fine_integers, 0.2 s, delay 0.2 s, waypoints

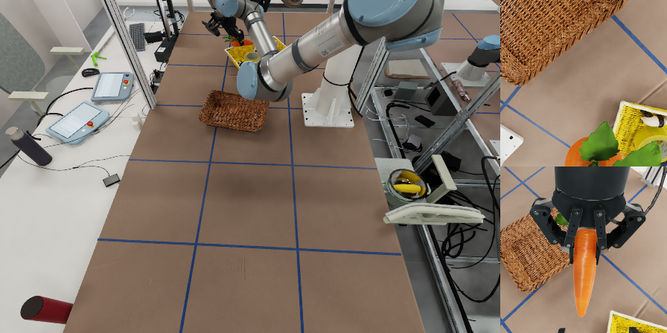R 410 -195 410, 25 24 -94, 70 -71 0, 62. L 478 -113 329, -34 -24 -91, 65 -76 -4, 35. Camera 374 1117 1003, 3 -58 -82, -100 -4 -1
41006,-19545,40992,-27490,-11231,-4872,6160,47800,-11290,32884,27732,10481,-6239,3507

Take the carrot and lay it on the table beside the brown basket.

40992,-19562,40942,-27554,-11211,-4813,6121,53608,1722,27087,29050,9142,-7675,3
